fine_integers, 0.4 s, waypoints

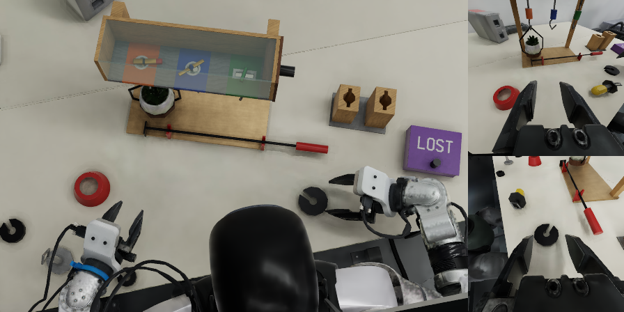R 176 -168 47, 26 81 -53, 94 -33 -4, 49. L 194 188 113, 80 -46 -38, -50 -87 0, 33. Camera -5 42 1085, 27 -4 -96, -16 -99 0
17589,-16841,4719,-19146,-13314,-10176,4899,19409,18764,11305,23205,-6182,15490,3339

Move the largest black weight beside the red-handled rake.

16827,-17458,3806,-19544,-13897,-9955,4976,19201,18981,10955,23390,-6033,15418,3416
